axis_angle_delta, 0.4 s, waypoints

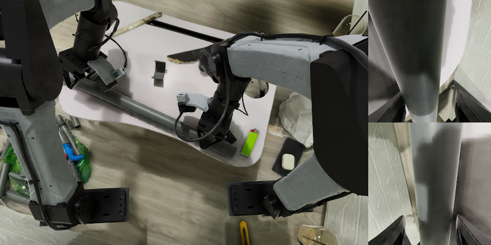R 157 -78 29, -54 28 -79, 71 -36 -61, 54. L 329 262 29, -41 50 -76, -69 37 62, 53. Camera 74 -4 569, 22 -3 -97, -4 -100 2

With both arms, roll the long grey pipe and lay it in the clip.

right position: -0.2 -0.2 -1.4; rotation: -0.54 0.16 -0.83 0.7; gripper: 3.6
left position: 0.0 -0.3 -1.5; rotation: -0.29 -0.92 0.26 0.7; gripper: 3.6
